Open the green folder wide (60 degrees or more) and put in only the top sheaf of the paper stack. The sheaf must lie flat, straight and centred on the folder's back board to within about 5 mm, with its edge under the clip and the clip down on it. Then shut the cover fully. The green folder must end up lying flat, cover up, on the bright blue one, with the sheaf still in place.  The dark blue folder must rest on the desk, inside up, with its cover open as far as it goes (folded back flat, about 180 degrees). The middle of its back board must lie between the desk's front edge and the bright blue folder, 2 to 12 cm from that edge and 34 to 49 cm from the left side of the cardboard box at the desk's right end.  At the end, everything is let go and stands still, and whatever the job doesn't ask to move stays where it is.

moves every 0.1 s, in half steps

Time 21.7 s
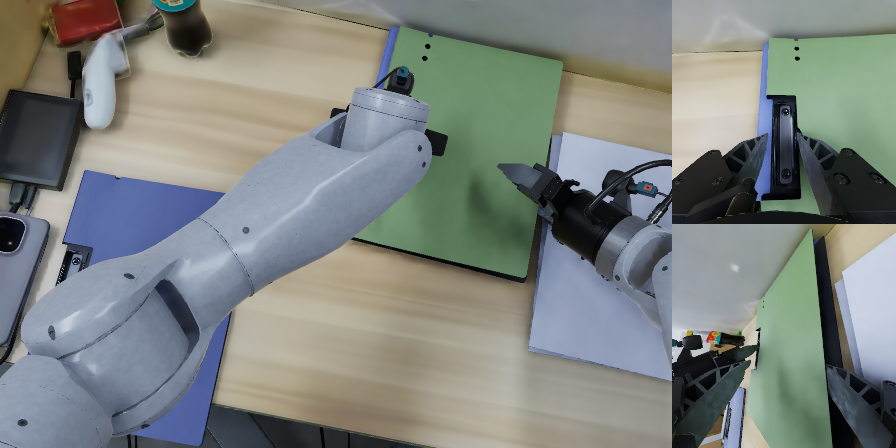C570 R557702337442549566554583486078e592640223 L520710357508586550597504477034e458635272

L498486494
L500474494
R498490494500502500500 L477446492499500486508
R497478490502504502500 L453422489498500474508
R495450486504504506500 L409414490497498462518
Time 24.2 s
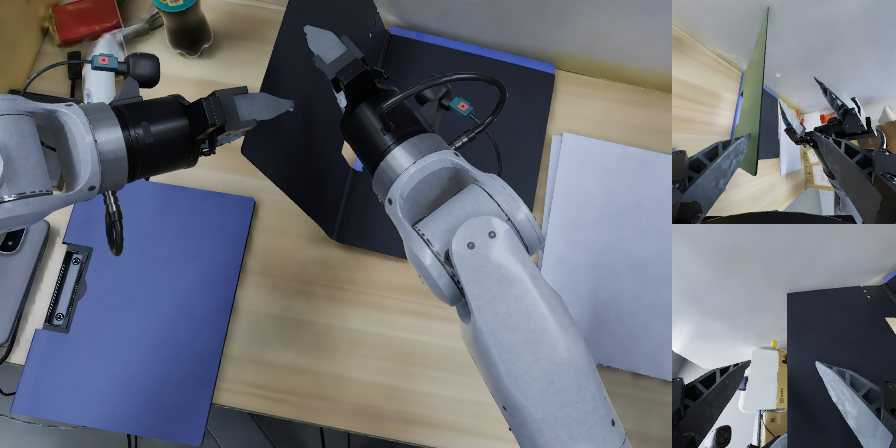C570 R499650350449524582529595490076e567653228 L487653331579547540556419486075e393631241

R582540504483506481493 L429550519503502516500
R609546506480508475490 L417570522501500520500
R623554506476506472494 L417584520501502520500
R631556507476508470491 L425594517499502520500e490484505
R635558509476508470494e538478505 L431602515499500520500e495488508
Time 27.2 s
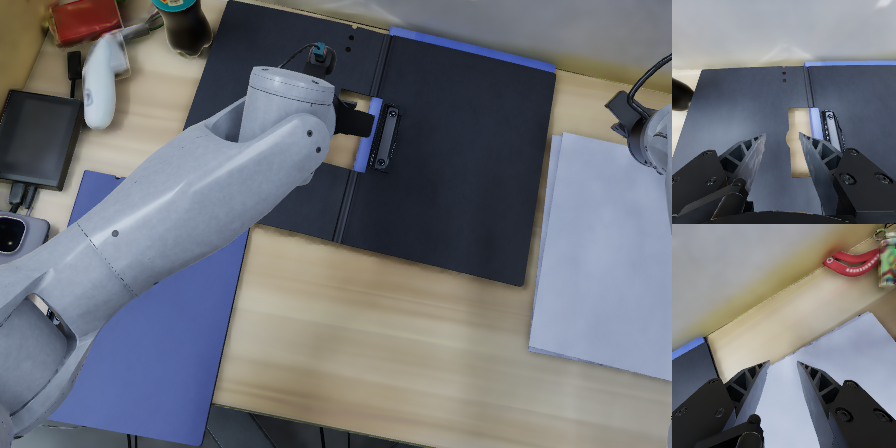C570 R600707354512591539572519433032e583633251 L499697359510584554597504476039e435637271

L508500503
hold
hold
hold
R502508502
R502516506
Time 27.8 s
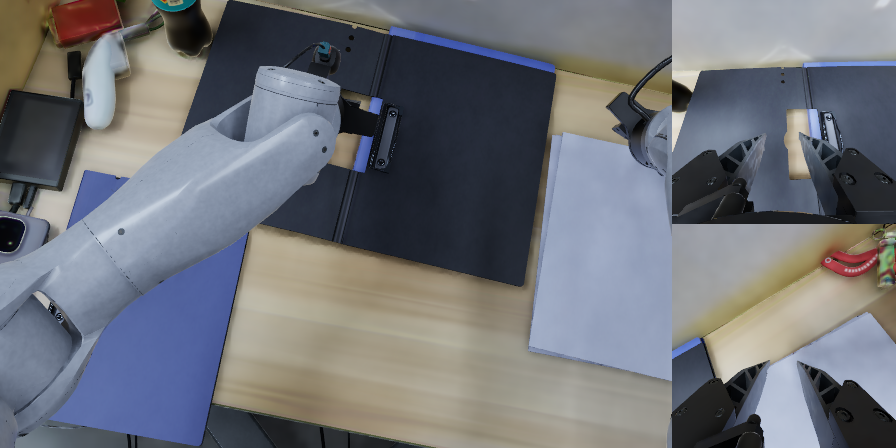C570 R601709353513591539572519433032e582633252 L499697359509584554597504476039e436637271

R498516506
R494514504
R496510502
R496510502
R496508500
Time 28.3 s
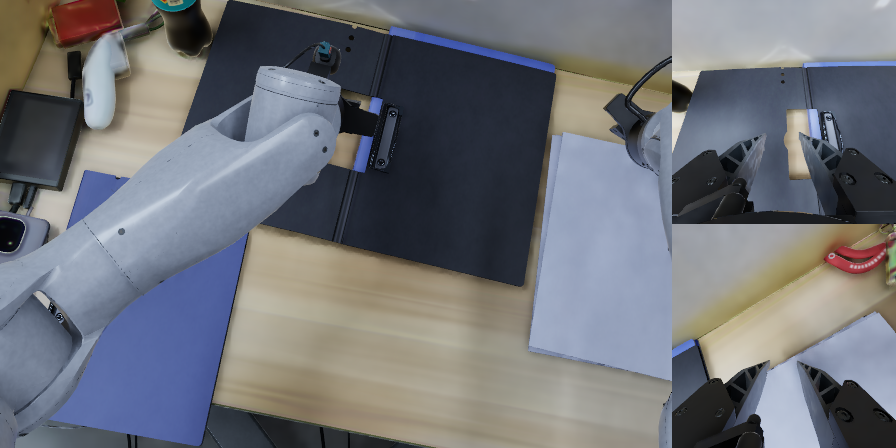C570 R601711355513591540572519433032e581632254 L499697359509584554597504476039e436637271

R496508498
R496508496
R494506496
R494506496
R494508496
R494508496
R494508496
R496502502
R497496508
R499498518
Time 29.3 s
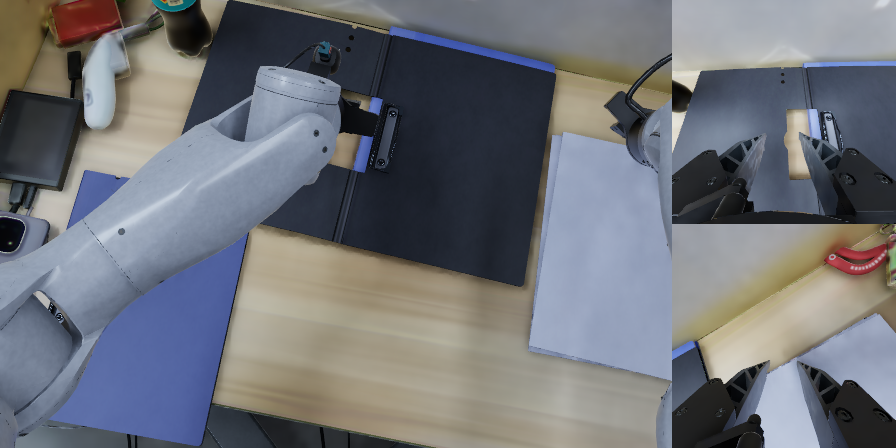C570 R601711356513591539572519433032e580632255 L499697359509584554597504476039e436637271

R500500530
R497502516
R492500501
R491502487
R495502482
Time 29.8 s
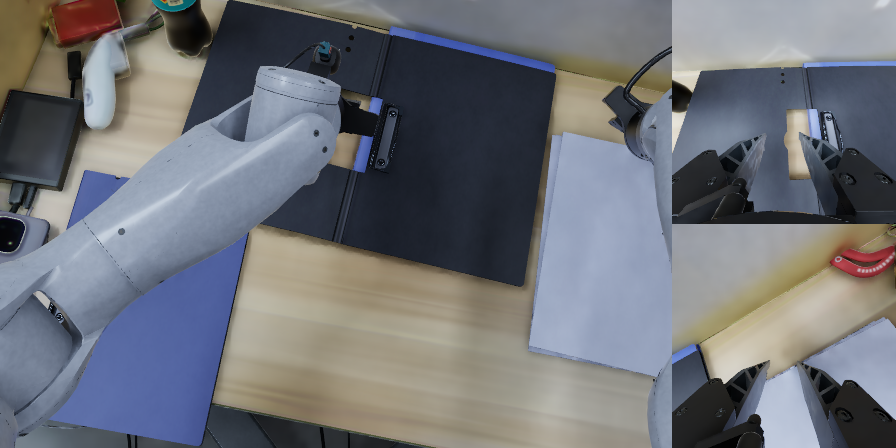C570 R601711357513591539572519433032e579630257 L499697359509584554597504476039e436637271

R495502480
R496504478
R497506480
R497508484
R497508488
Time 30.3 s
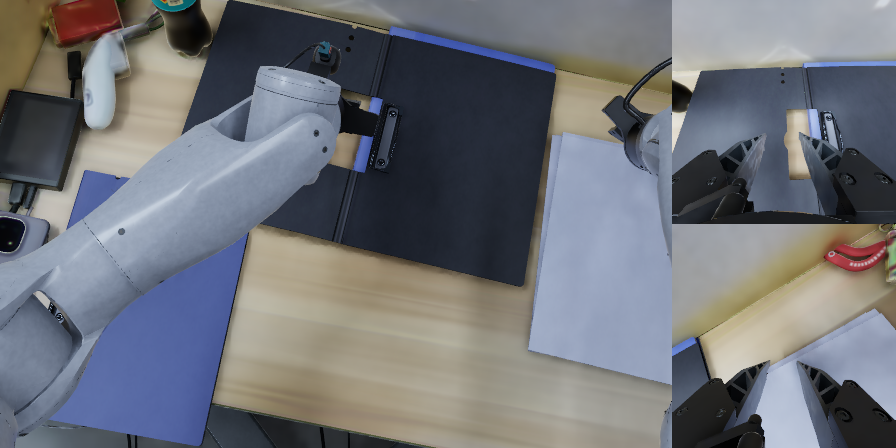C570 R600711354513591540572519433031e581633252 L499697359509584554597504476039e436637271

R497508492
R497508492
R497508492
R498508494
R498508494
R498508494
R498506494
R500502506
R501496518
R504498528
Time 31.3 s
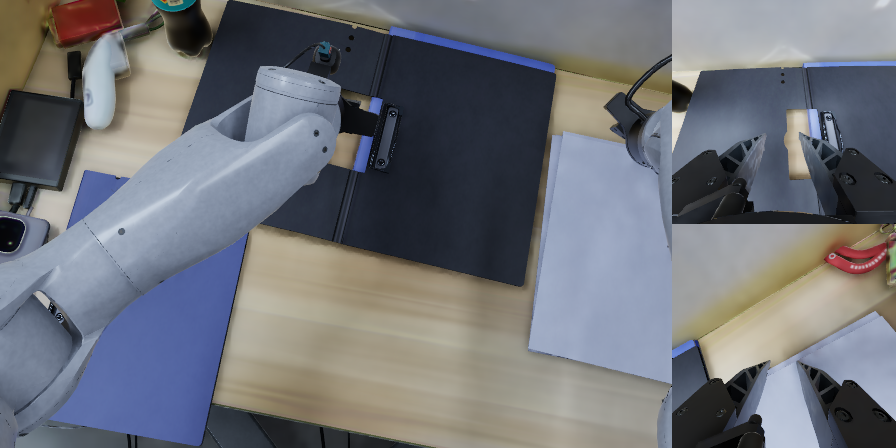C570 R601711356513591539572519433031e580632254 L499697359509584554597505476039e436637271

R502500532
R497502516
R492500503
R493500490
R495500484
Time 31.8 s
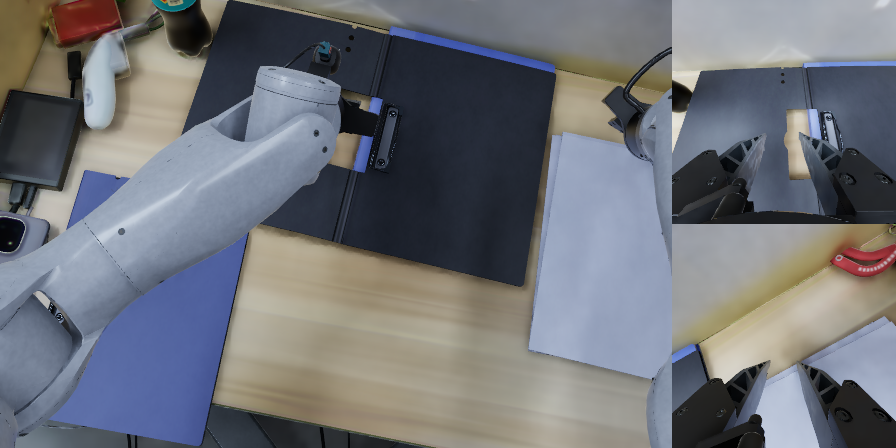C570 R601711357513591539572519433031e579630257 L499697359509584554597505476039e436637271

R495500480
R496502478
R497504482
R499504486
R499504490
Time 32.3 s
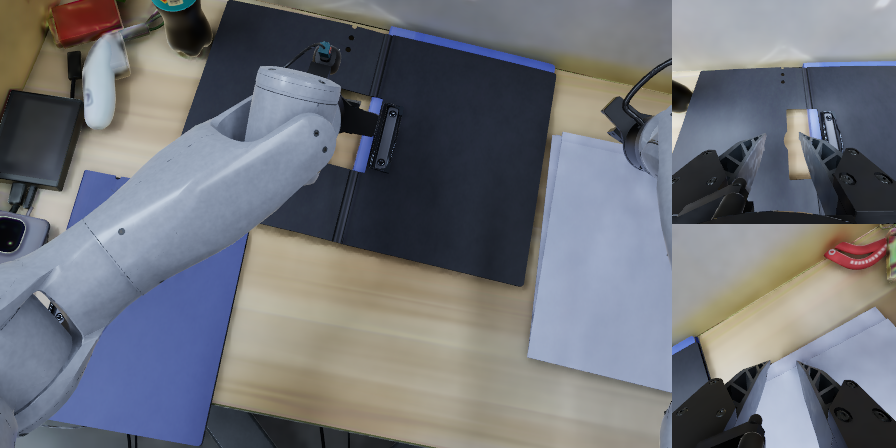C570 R600711354513591540572519433031e581633252 L499697359509584554597505476039e436637271

R500506494
R500506496
R500504496
R500504494
R500504494
R498504496
R498504496
R500504496
R497504484
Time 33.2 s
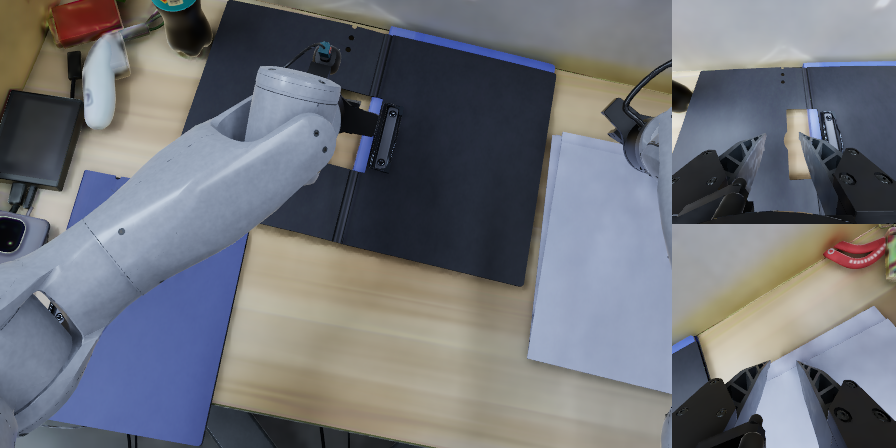C570 R600711353513591540572519433031e582634250 L499697359509584554597505476039e436637271

R494504470
R491504451
R490506437
R489508431
R491508428
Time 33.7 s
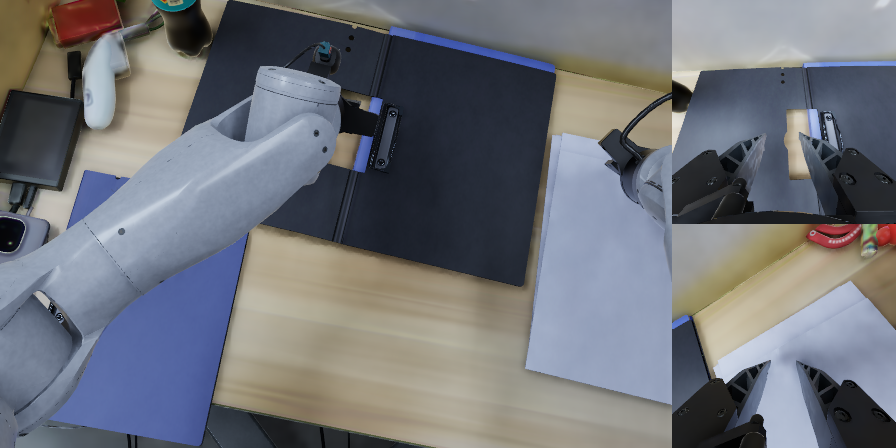C570 R598711341513591540572520433030e588638238 L499697359509584554597505476039e436637271

R489508429
R489508429
R489506429
R489506427
R489506427e513502433
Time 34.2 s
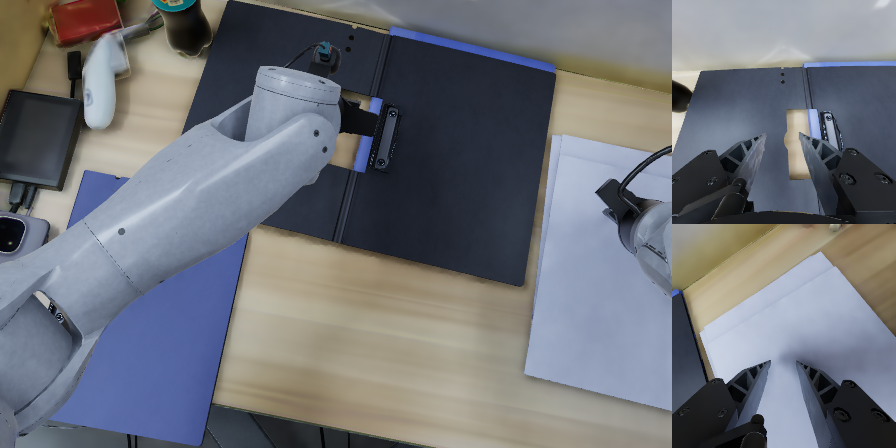C570 R595711325513591540572520433030e593638222 L499697359509584554597505476039e436637271

R487506429e510500435
R488508443
R489508457
R494506474
R495506486
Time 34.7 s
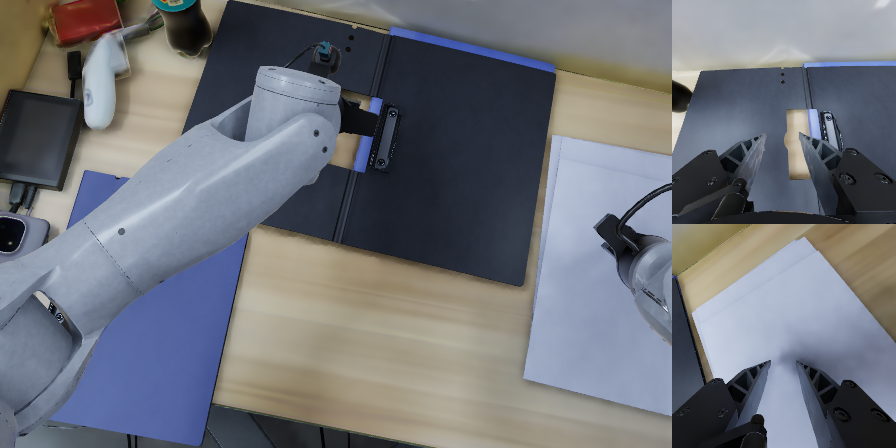C570 R594711316513591540572519433030e595638213 L499697359509584554597505476039e436637271

R495506492
R495506492
R495506492
R496506494
R496506494
R496506494
R498496496
R498484500
R503474516498498498500
R510464535498498496500
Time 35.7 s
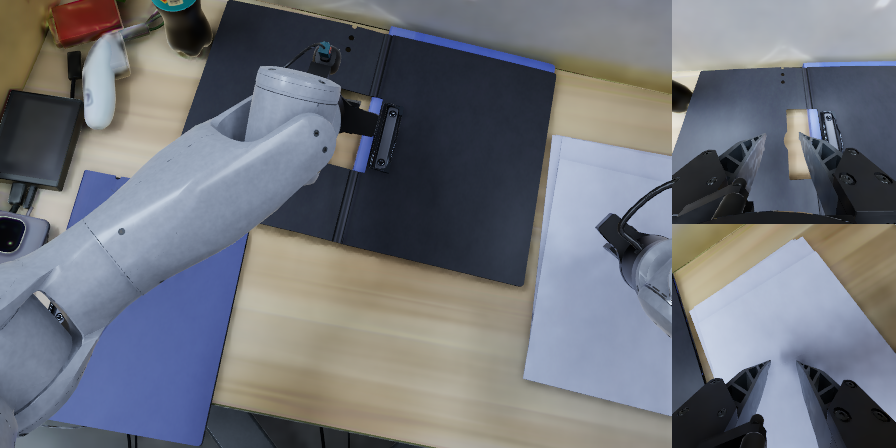C570 R594709316514592537572516433030e595637216 L499697359509584554597505476039e436637271

R521472565491500491500
R528484586485500485500
R525486605485498483500
R525484606485498483500
R523486601483500483500
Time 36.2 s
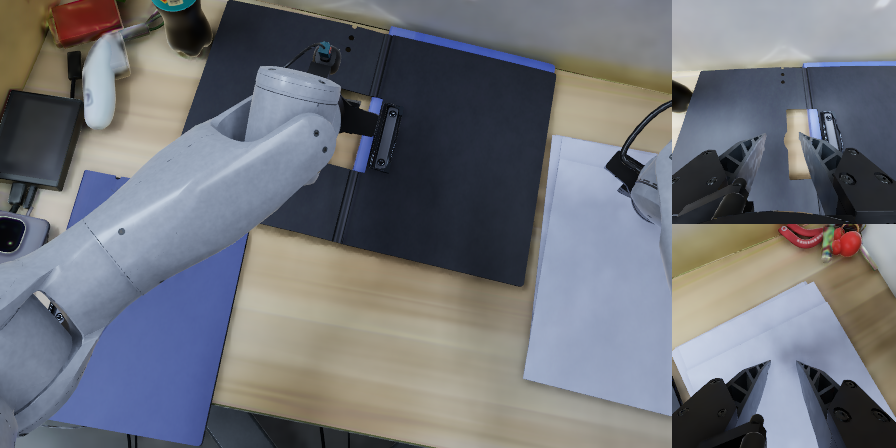C570 R603708333528594521574494433030e587637240 L499697359509584554597505476039e436637271

R521488597483500483500
R505498568493498492500
R493506539
R499514512
R499512508
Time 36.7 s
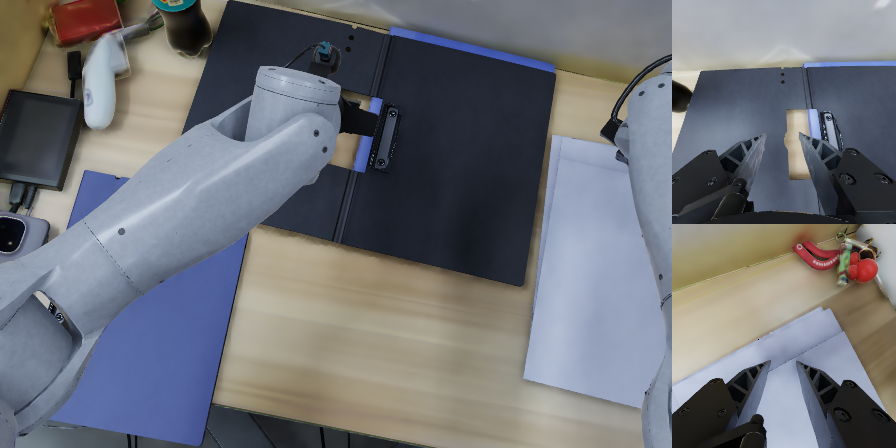C570 R606711343532593516573486434030e578632256 L499697359509584554597505476039e436637271

R497506508
R497502508
R496502504
R496502504
R496502502
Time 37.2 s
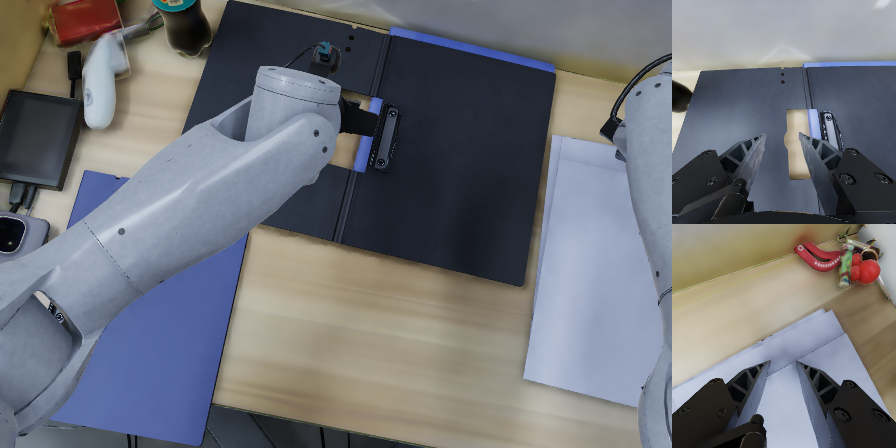C570 R606712344533593516573486434030e577631257 L499697359509584554597505476039e436637271

R496502502
R496502502
R496502502
R496502502
R496502502
R494500500
R494498500
R494498500
R496500500
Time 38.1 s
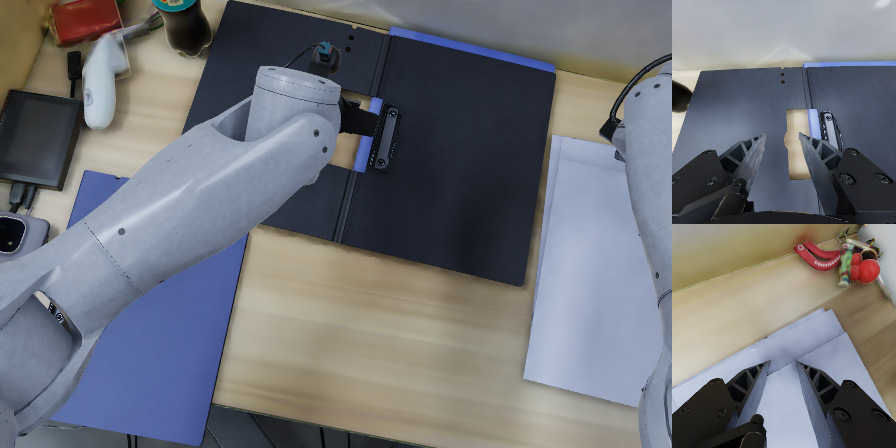C570 R606712344533593516573486434030e577632257 L499697359509584554597505476039e436637271

hold
R496500502
R496500502
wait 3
R498500496
R495500488
R497500480
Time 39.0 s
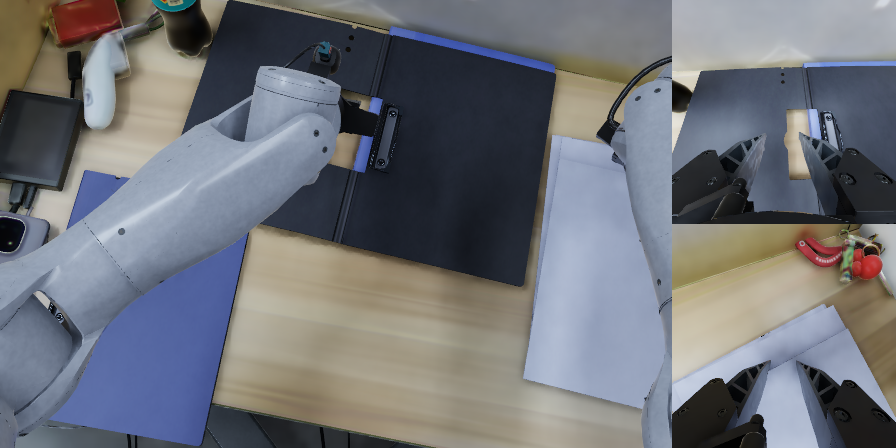C570 R604712343532593517574487434030e578633255 L499697359509584554597505476039e436637271

R500500478
R502500478
R503500480
R503500488
R506500496
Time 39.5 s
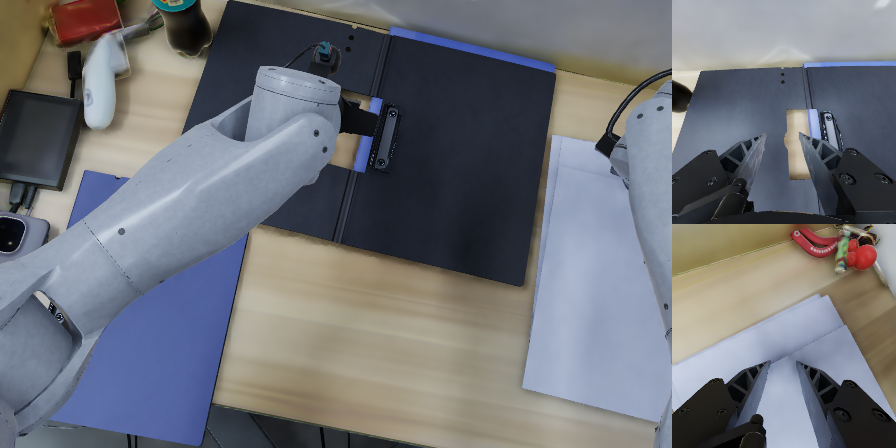C570 R603712339532593517574487434030e581635250 L499697359509584554597505476039e436637271

R506500498
R506500498
R506500498
R506500498
R504500498
R504500498
R504500498
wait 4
R500500494
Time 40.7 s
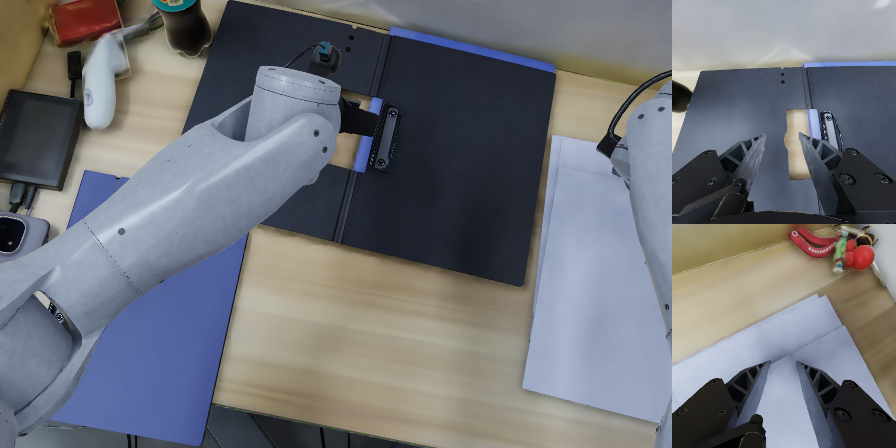C570 R604712338532593517574486434031e581635250 L499697359509584554597505476039e436637271

R497500486
R495500480
R492502476
R490502471
R490502465
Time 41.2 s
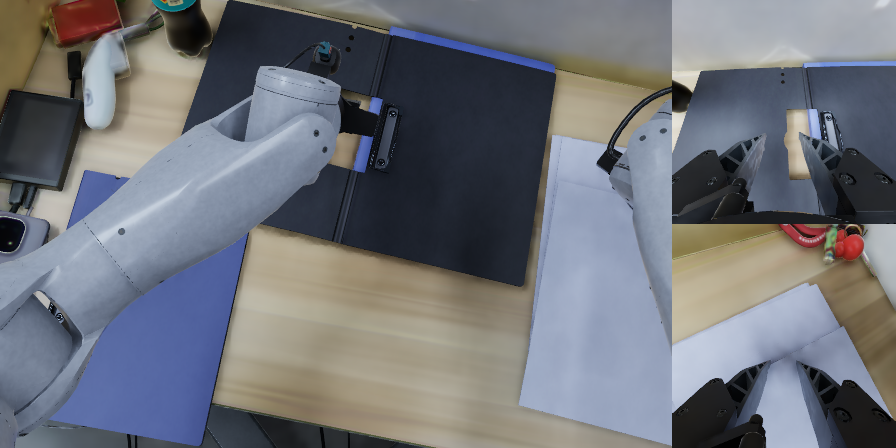C570 R603712333533593517573486433031e584637244 L499697359509584554597505476039e436637271

R489502463
R489502463
R489502463
R489502461
R489502461
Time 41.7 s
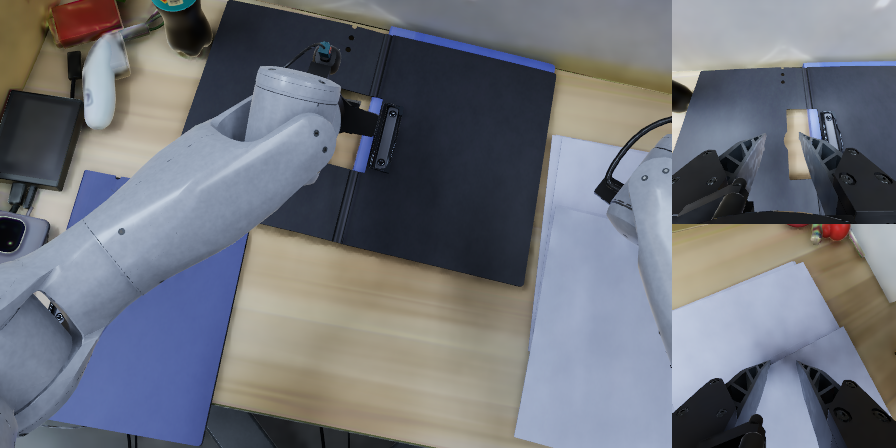C570 R602712323533593517573486433031e588639235 L499697359509584554597505476039e436637271

R489502461
R489502461
R489502461
R489502463e522490470
R489502463e522488472
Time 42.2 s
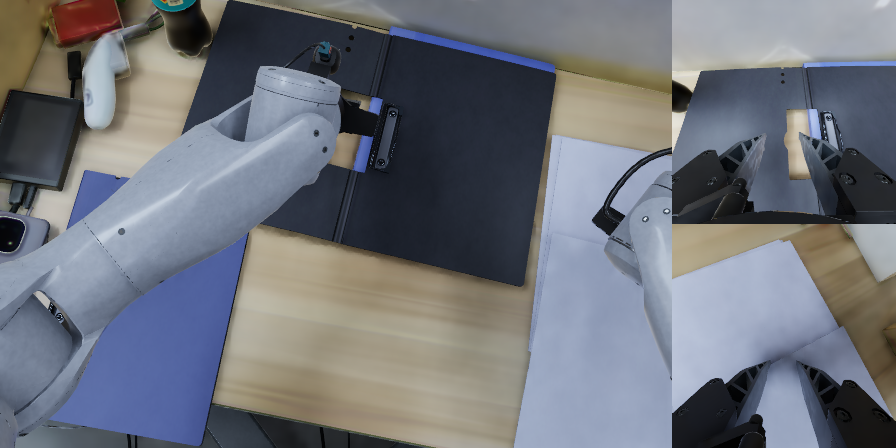C570 R600712314533593517573487433031e592639226 L499697359509584554597505476039e436637271

R492502465
R492502468
R493502482
R493502492
R494502498
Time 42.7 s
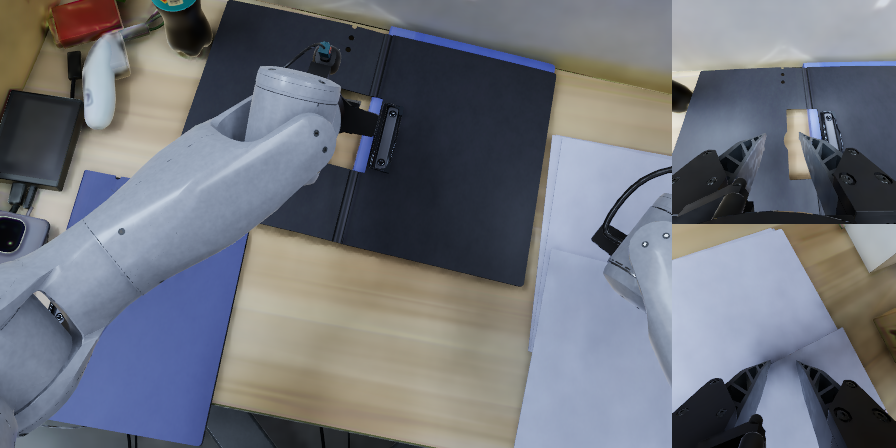C570 R600712309533593517573486433031e594638222 L499697359509584554597505476039e436637271

R494502498
R494502498
R494502500
R494502500
R494502500
R494488500
R494474502
R491450509508508505500
R489434513519518511500
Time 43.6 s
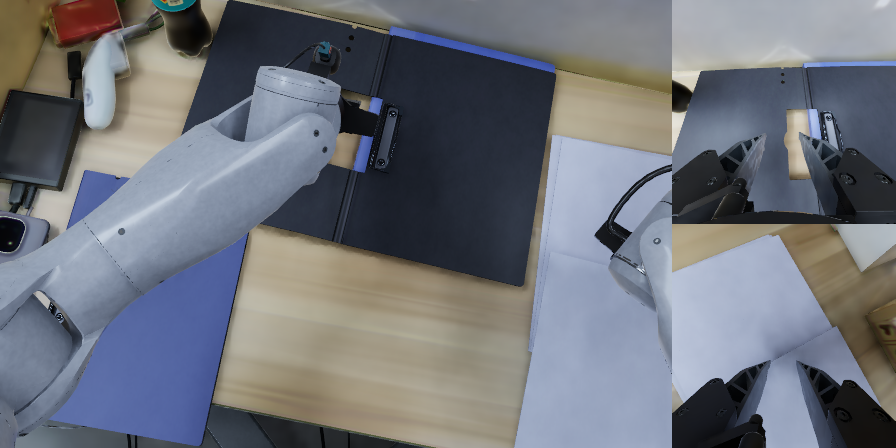C570 R598706309531594517570490430031e595637220 L499697359509584554597505476039e436637271

R479444511538536523500
R470460506550550533500e515490431
R466470496551554537500e504498419
R467470492551554535500
R464472495551554537500
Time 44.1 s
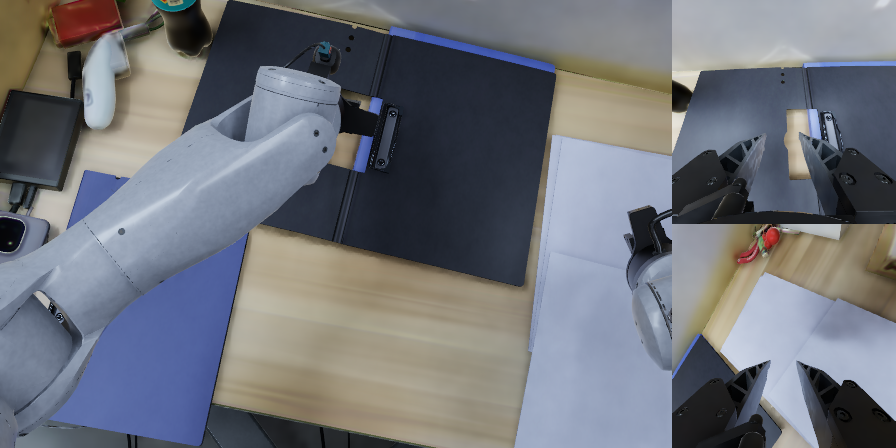C570 R592696311520586547528541413031e594638204 L499697359509584554597505476039e436637271

R457476491551554539500
R459474493551556539500
R459476493551556539500
R463478485553554538500
R466480472551554539500
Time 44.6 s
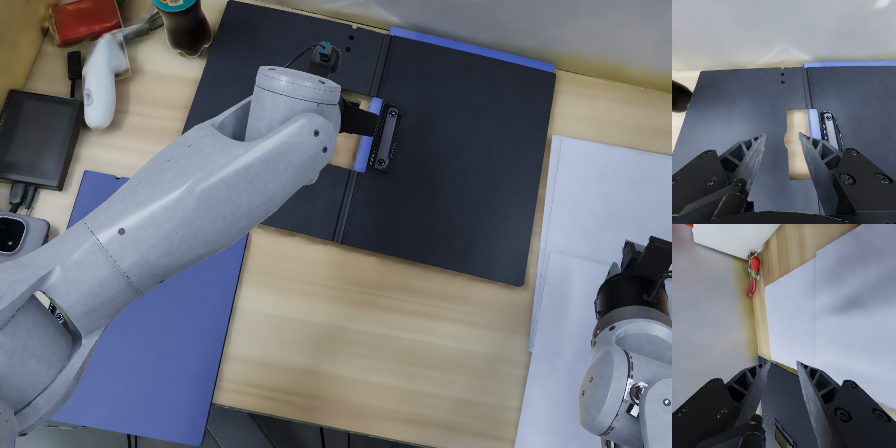C570 R584689309525564573471577442031e574646183 L499697359509584554597505476039e436637271

R481498429534526522500
R493510396520500501500
R507522367511490489500e457412371
R506526357511488491500
R512528353511490491500
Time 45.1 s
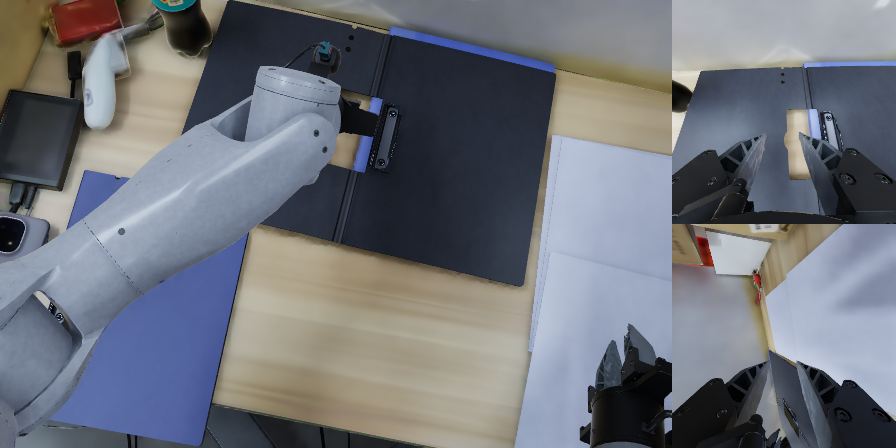C570 R582690284523547585472587459031e559632157 L499697359509584554597505476039e436637271

R514532351509490489500
R512532353507488489500
R512528355509488487500
R514526357511488487500
R512528357509488489500
